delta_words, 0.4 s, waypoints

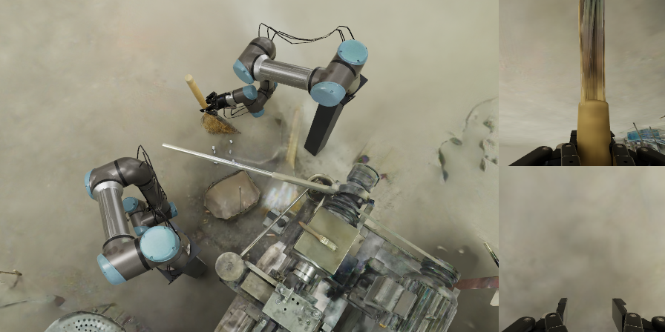R -503 2242 456, 22 97 6, 6 -7 100, 52. L -254 2049 1000, -87 49 -4, 4 -2 -100, 31. Camera 2389, 0 95 31, 100 0 0

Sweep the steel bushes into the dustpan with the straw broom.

R right 0 tipaway 0 open 1 L left 19 down 11 near 67 tipaway 1 ccw 4 close 31
